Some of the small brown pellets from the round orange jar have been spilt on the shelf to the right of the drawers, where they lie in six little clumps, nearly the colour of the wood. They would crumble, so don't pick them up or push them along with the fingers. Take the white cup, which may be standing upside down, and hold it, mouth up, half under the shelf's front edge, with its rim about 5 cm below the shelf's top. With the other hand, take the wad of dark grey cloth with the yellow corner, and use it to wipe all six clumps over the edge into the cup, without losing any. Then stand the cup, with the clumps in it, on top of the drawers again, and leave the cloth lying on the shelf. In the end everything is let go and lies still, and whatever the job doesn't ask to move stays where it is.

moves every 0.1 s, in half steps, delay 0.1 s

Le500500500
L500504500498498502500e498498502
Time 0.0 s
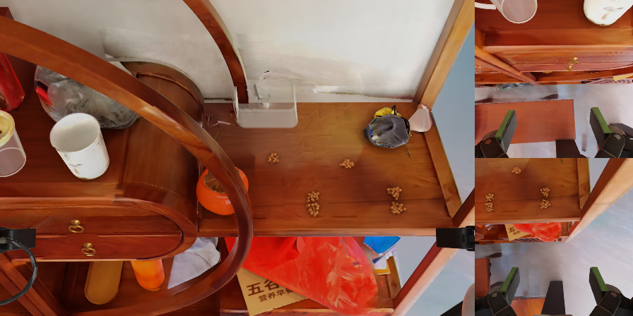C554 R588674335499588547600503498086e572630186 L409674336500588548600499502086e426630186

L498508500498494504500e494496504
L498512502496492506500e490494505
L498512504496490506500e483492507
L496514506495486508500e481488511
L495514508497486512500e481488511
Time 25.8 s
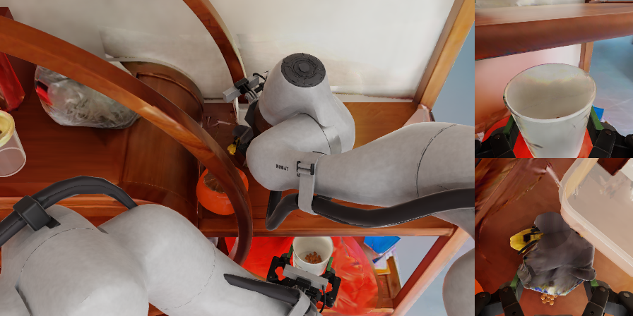C554 R511718408484595526578495563071e574617293 L540747365535518592594500465075e453633304

R549504435498506496490 L508502501
R551504435498506498490 L508502501
R549504437500506498490 L510502501
R544504441498510498490 L506500502
R540504443500514498490
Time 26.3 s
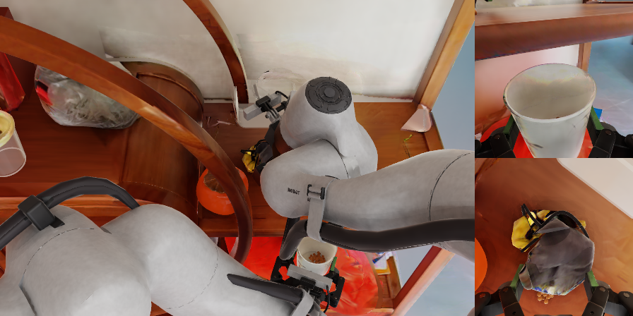C554 R522718395487595527582495557071e572609279 L542747365535518592593500464075e453634304

R540504445498514498490
R540504447500514498490
R540504447498516498490
R538504447500516498490 Le498506506
R536504446498512498490 Le497506508
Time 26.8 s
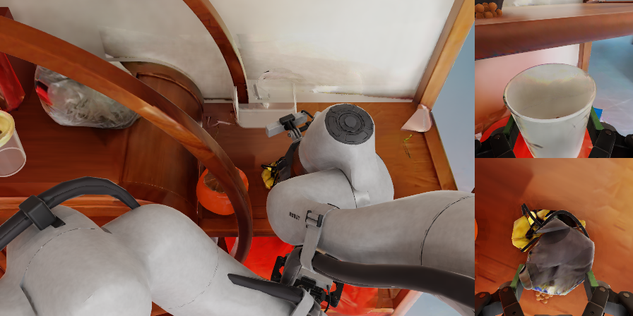C554 R530718383491595529589495545071e565605263 L542747365535518592594500465075e453634305

R534504448500510498490
R530504450
R525504452
R521502453
R521500455
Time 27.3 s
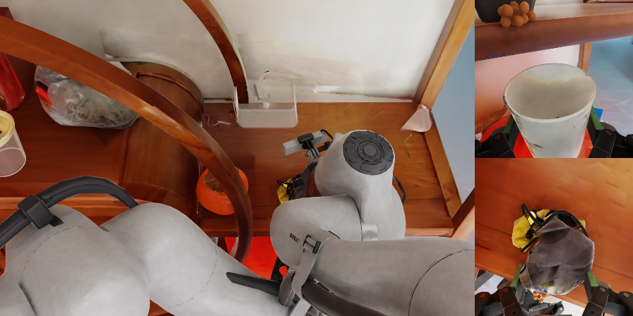C554 R537718372493595530592495540070e559604250 L542747365535518592594500465075e453635305

R514500471
R507502488
hold
hold
hold
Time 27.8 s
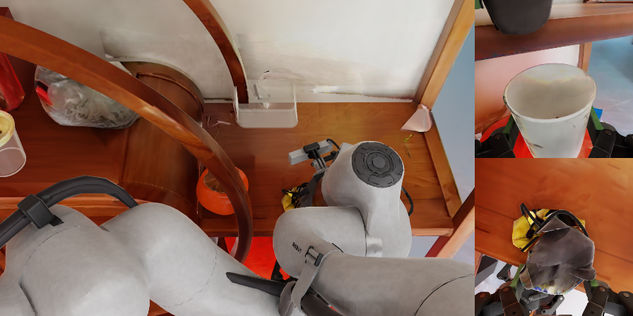C554 R538718367493595529592495540070e558604245 L542747365535518592594500465075e452635305

hold
hold
hold
hold
hold
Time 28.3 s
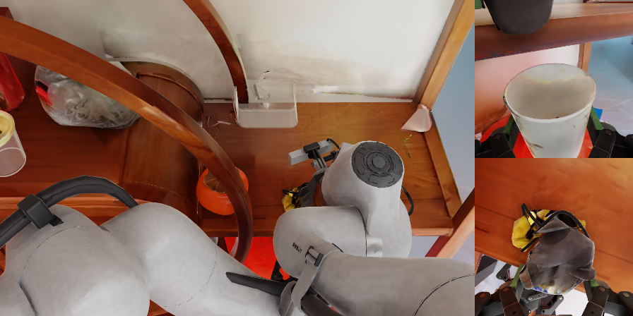C554 R539718367493595529592495540070e558604245 L542747365535518592594500465075e452635305

hold
hold
R502498522500502500490 L483498463
R505498544500506500490 L465494425
R509502567498514502490 L452464414
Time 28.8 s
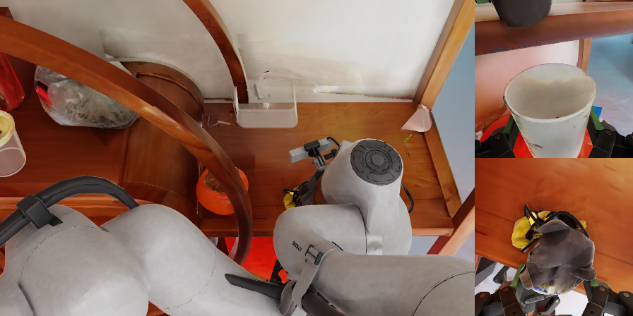C554 R539718370494595529592494538070e559604247 L540747361535518592593500465075e452633303

R511504571500520502490 L452438436502496498490
R510504561500520500490 L452408465500492498490
R509504549500516498490 L450398470498490500490
R504502526500508498490 L446384476498488500490e451402344
R499502508 L443384478498486500490e465416293
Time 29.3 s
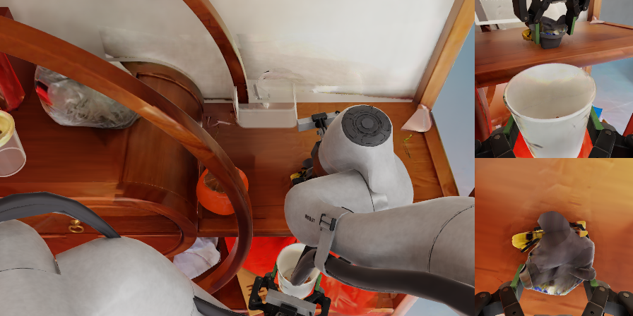C554 R542718384498596529597495524070e565605262 L528727347530517594595500469075e445616281

R498502496500500500516 L435390483498484500490
R498500496500500500516 L433388485498482498490
R498500496500500502516 L423388488498478498490e469518265
R496498498500500502509 L416390492498476498490e451536314
R498474494 L416400498498476498490
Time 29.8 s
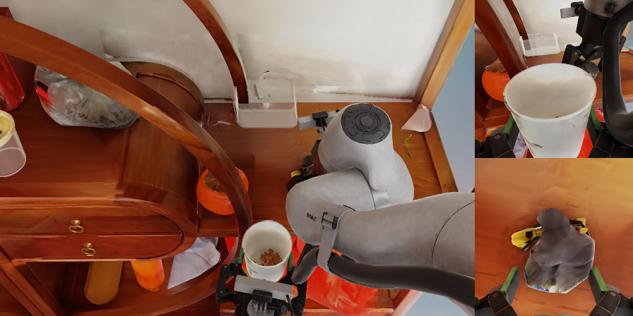C554 R542718385498596529597495523086e565605262 L510698344514517598599501485075e438608226

R501454486 L414414500498476498490
R504426474 L405424507498476498490
R504420468 L405426509498478498490
R523424460502504502500 L394444519498476498490
R539434455504506502500 L390452524498476498490
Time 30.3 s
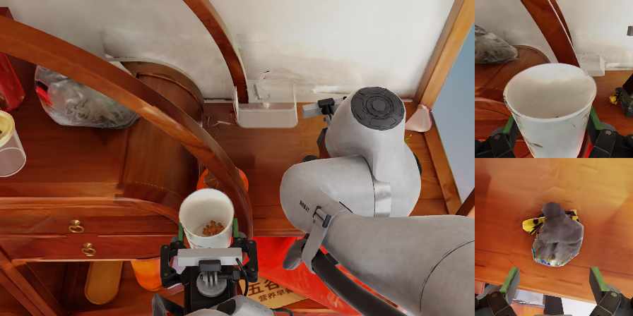C554 R544703380499595530597494523086e558605248 L484678347492516598600501508075e427617201

R562448440506510504500 L389462532498478498490
R573454433506512506500 L391464538498478496490
R583458430506512504500 L406474549498482496490
R581458432506512504500 L420480556500486498490e517474537
R579458431506512504500 L431492569500490496490e522458562
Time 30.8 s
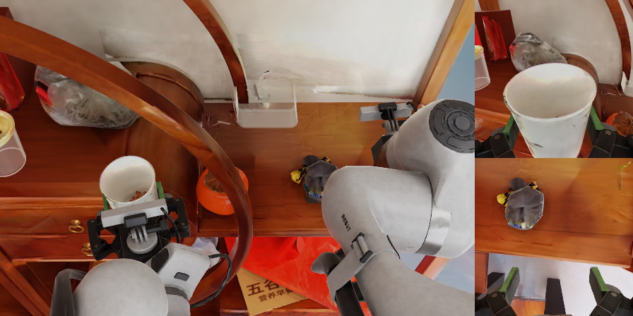C554 R562689364500594535599496511086e552609224 L455670357471517594596502530075e427619199

R581458432508512507500 L432498575500490496490
R579458431508512507500 L434498580500490496490
R581458432508512505500 L434496580502490496490
R547476459504506502500 L443500572502492498490
R511494489 L447508564502494498490
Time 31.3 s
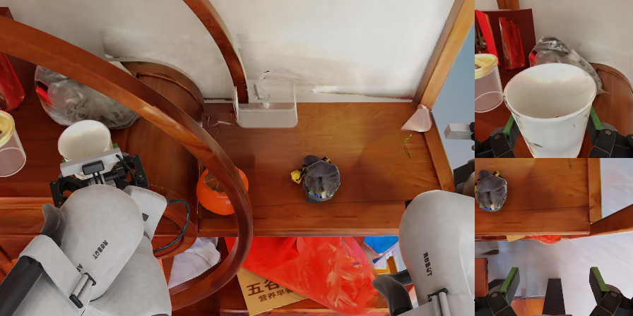C554 R583678347501591541600499499086e548618206 L435671376461518590592501540075e432609217

R491504507 L477516534
R500500506 L495522512
L508518499
L504512500
L504506502
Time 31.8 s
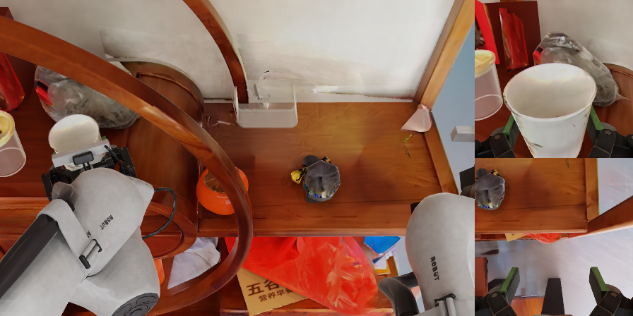C554 R584679347501591541600500499086e547619205 L430676382459517590591501542075e432606228

L504506502
L504506500
L504506500
L504506500
L504506500
L504506500
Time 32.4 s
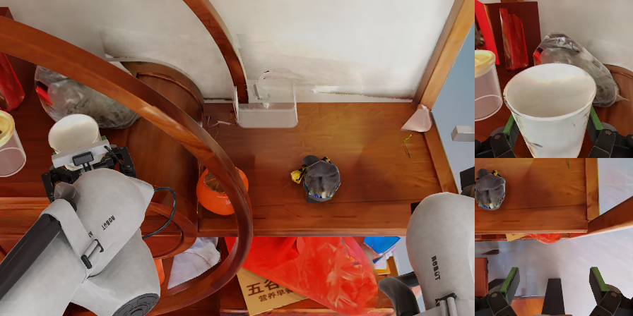C554 R584678347500591541600500499086e547619205 L430676382459516590591501542075e432605229

L504506500
L504506500
L504506500
L504506500
L504506500
L502506500
L502506500
L502506498
L502506498
L502506498
L502506498
L502506498
L502506498498500498514
L502506498498500498512
L502506498498500498512
L500496498
